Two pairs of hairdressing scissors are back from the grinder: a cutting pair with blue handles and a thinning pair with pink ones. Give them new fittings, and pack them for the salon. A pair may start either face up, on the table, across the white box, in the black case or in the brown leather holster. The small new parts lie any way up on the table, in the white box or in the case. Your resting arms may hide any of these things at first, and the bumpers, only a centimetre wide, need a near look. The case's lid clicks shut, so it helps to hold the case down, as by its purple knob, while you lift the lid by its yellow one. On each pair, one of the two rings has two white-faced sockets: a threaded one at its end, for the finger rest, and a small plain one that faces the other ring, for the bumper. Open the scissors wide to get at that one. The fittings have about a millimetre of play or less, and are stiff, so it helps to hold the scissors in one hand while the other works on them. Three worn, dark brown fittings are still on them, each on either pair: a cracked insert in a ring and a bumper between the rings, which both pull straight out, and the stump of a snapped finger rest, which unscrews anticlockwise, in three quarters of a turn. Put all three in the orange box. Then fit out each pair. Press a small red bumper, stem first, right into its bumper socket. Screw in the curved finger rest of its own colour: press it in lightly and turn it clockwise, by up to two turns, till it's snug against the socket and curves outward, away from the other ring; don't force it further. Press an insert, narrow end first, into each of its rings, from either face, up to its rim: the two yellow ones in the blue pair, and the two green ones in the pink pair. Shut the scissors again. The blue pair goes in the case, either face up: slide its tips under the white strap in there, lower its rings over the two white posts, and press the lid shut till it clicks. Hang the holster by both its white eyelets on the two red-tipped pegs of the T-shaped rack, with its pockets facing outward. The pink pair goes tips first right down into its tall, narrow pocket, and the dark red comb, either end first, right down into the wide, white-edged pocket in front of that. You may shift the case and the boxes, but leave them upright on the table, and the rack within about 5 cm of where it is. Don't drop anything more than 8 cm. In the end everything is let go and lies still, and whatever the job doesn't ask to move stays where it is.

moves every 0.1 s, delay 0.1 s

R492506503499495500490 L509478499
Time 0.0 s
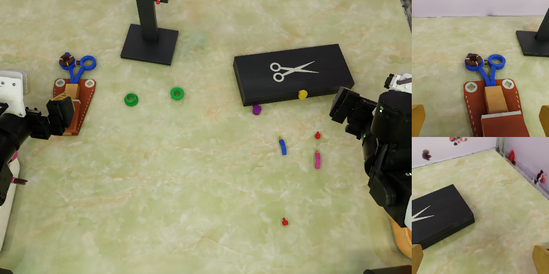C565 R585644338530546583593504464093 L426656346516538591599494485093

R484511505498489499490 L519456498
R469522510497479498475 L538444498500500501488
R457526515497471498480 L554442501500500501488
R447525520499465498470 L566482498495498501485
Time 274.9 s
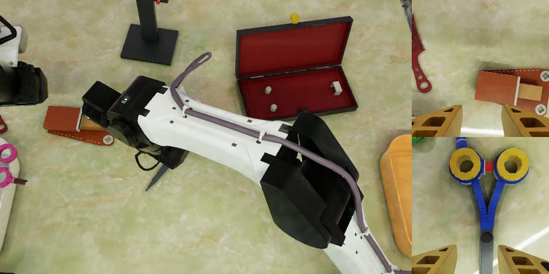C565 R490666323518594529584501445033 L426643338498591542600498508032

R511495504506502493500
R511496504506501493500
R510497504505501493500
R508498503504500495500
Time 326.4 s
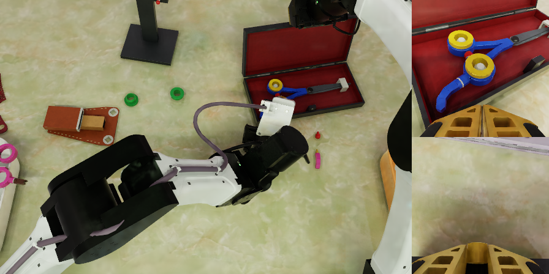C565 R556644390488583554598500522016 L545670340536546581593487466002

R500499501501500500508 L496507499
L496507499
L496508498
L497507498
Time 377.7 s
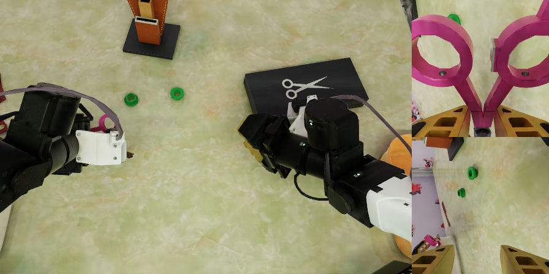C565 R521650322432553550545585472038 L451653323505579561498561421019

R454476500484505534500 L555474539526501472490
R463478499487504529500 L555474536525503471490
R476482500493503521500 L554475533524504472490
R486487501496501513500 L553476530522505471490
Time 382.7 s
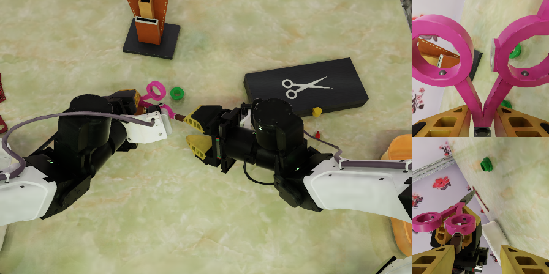C565 R497650325416535542511586451038 L474651340532545583525581446019

R493486506504500503500 L509501495499504499490
R494486506504500503500 L510501495499505498490
R494486506504500503500 L510501495499505498490
R494485506504500503500 L510501495499505499490
R494486506504500503500 L510501495499505499490
R494486505504500503500 L510501495499505499490
R494486506504500503500 L510501495499505498490
R494486505504500503500 L510501495499505498490
R497488503503500503500 L510501495499505499490
R500490502502500502500 L510501495499505499490
R502491500 L510501495499505499490
R502491501 L510501495499505498490
R504493499501500501500 L510501495499505498490
R506494498 L510501495499505499490
R509496496500500500500 L510501495499505499490
R510497495 L510501495499505499490
R510497496 L509501495499504499490
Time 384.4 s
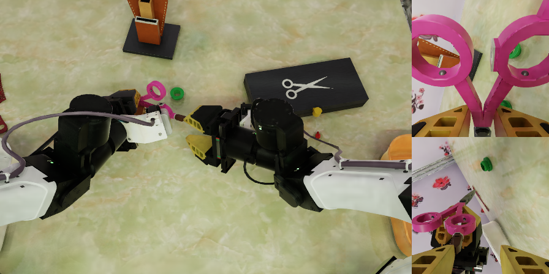C565 R498650325416535542511586451038 L474651340532545583525580446019

R508497497 L507501496500503499490
R507497498 L505501497
R507497499 L505501497
R507497499 L505501497
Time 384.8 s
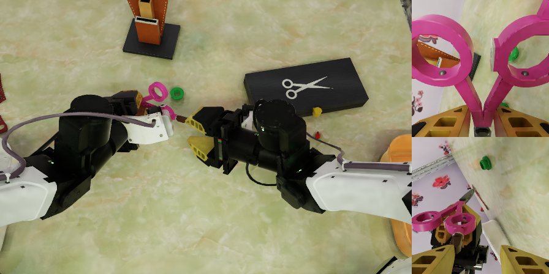C565 R498649324416535542511586450038 L475651339534546582525580446019

R507497499 L504501497
R507497499 L504501498
R507497499 L504501497
R507497499 L504501498
R505498499 L503502498
R504500500 L501503498
R502501501 L499505498
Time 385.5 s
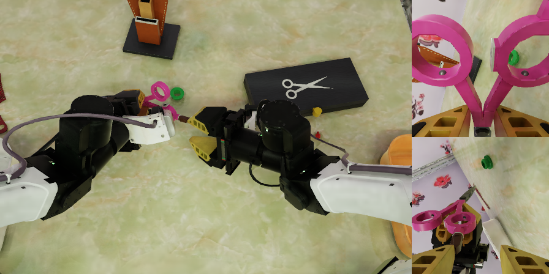C565 R499648324416534542510586451038 L477650339536544582525581446019

R502502501 L499505498
R501502500 L499505498
R501502500 L499505498
L499505498
L499504499
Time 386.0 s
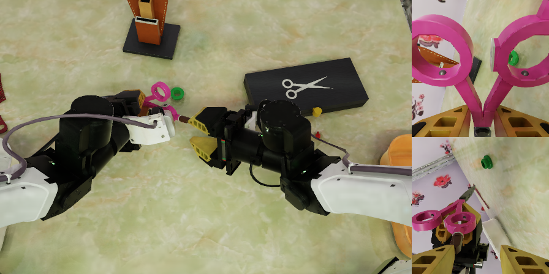C565 R499648323416534542511586451038 L477650339536544582525581446019

L499504499
L499503500
L499503500
R498497503 L499503500
R495493506501501502500 L499503500
R493490509502501503500 L499502500
R491487512503501504500 L499502500
R489486514503502504500 L499502500
R487486516503502504500 L499502500
R487486516503502504500 L499502500
R487486516503502504500 L500502500
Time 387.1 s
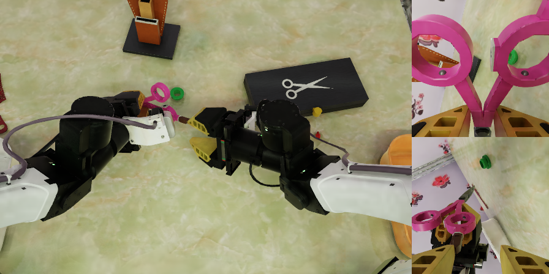C565 R499649324416535541512586450038 L476650339535544583525581446019

R489486514503502504500 L501502499
R489485513503502505500 L502502498
R489485513503502505500 L503502498
R489486513503502505500 L502502498
R489485513503502505500 L502502498
R489486513503502505500 L502502498
R489485513503502505500 L502502498
R489485513503502505500 L502502498
R489485513503502505500 L502502498
R489485513503502505500 L502502498
R489485513503502505500 L502502498
R489485513503502505500 L502502498
R500500500500500500500 L502502498
L502502498
L502502498
L503501499
L502501499
L502500499
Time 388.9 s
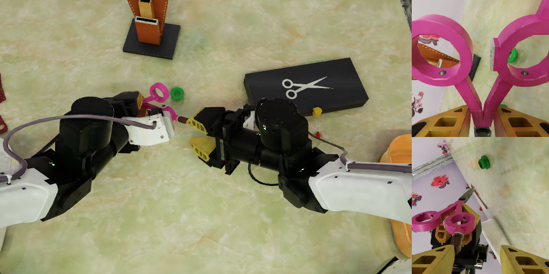C565 R499649324416536541512586450038 L476651339534545583525580446019

R499498501 L502500499
R499498501 L502500499
R501497501 L502500499
R503495500 L502500499
R503491502502500502507 L502500500
R501488503502500504507
R499483506503500506509
R498478509504500507505
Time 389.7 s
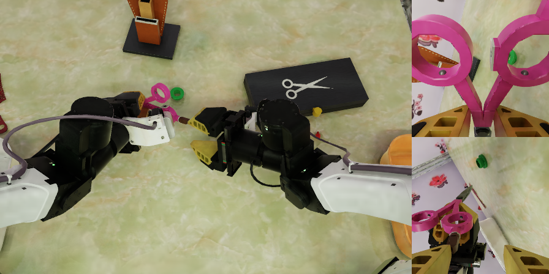C565 R500650323416536539513585449045 L477650339536544582525580446019

R497478509505501507500
R497479509505501507500 L499502500
R497479509505502506500 L499503500
R497479509505502506500 L499503500
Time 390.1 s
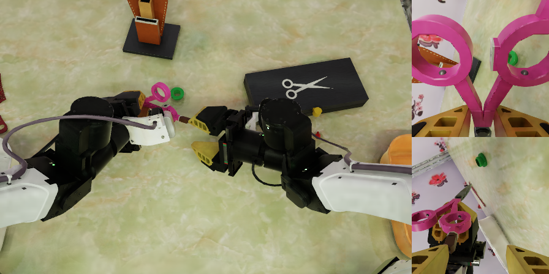C565 R500649323415536538513585449048 L477650339536544582525580446019

R497479509505502506500 L499502500
R497479509505502506500 L499502500
R497479509505502506500 L499502500
R497480509505502506500 L499502500
R497480509506501506500 L499502500
R496481508506501505500 L498503499
R496484506505500504500 L498504498
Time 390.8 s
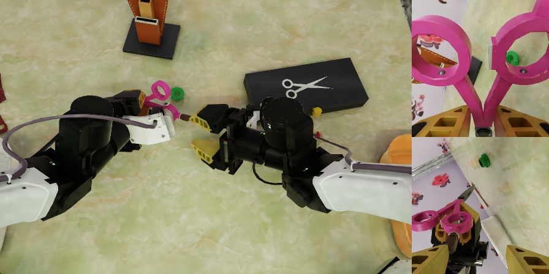C565 R500648324415534540510585449048 L477649339536543583526581447019

R495486505505500503500 L498505498
R495486504505500503500 L498505498
R495486504505500503500 L498505498
R496487504504500503500 L498505498
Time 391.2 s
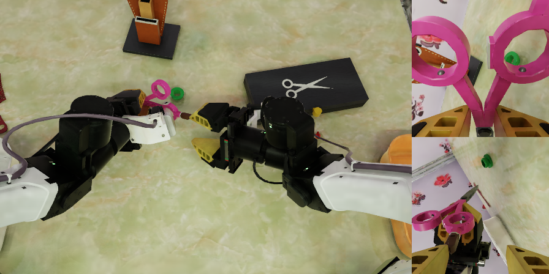C565 R500648324415533540509585449048 L477649339536543583526580447019

R496487504504500503500 L498505498
R496487504504500503500 L498505498
R495487504505500502500 L498505498
R496487504505500502500 L498505498
R496487504505500502500 L498505498
R496487504505500502500 L498505498
R496488504504500502500 L498505498
R497489504504500502500 L498505498
R497490504504500502500 L498505498
R497490504504500502500 L498505498
R497490504504500502500 L498505498
R497490504504500502500 L498505498
R497490504504500502500 L498505498
R497491504504500502500 L498505498
R497491504504500502500 L498505498
R497491504504500502500 L498505498
R497491504504500502500 L498505498
R497491504503500502500 L498505498
R497491504503500502500 L498505498499501503490
R501491502503500502500 L498505498
R504492500503500502500 L498505498
R503492499503500502500 L498505498
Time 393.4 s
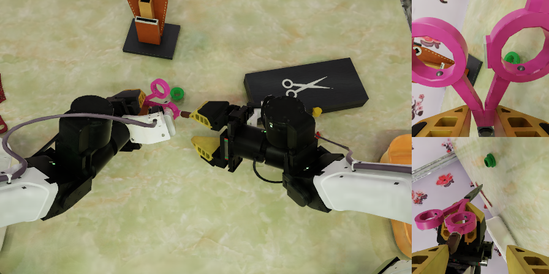C565 R500647324415532541509586450048 L477649339536543583527580447018

R505494497503499501500 L498506497498500503490
R506498494 L496509496497500504490
R507500493 L496511496497500504490
R509502491 L495512495497500504490
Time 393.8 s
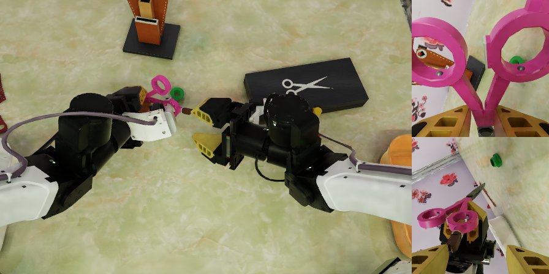C565 R501644325414530542507587452048 L478648340537541583528581448018

R511505489 L495512495497500504490
R512526484494498495500 L486501506501493501490
R511529485493498495500 L484501507501492502490
R510529486493498494500 L483501507501492502490
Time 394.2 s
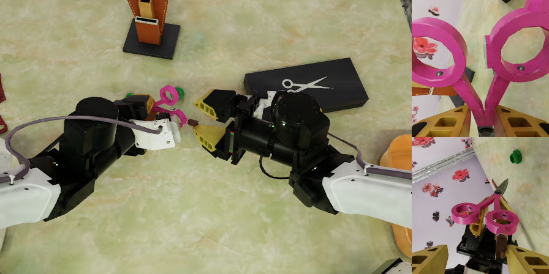C565 R501638326413523544502591458049 L481650337543545579522579443018

R509529487493498494500 L484501507501492502490
R509529487492498494500 L487501505501493502490
R509529487492498494500 L487501505501494502490
R508529487492498494500 L491498505501495500490
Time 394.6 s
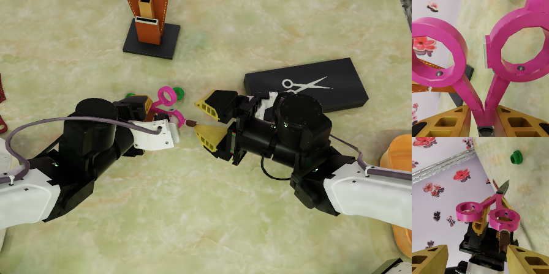C565 R502637326414521545501591459049 L479653336539547579521579442018

R505532486491497493500 L500487508504497497490
R502530488491497493500 L505482509505499495490
R501523492492498494500 L507483508505500495490
R501521494493499495500 L507483507505501494490
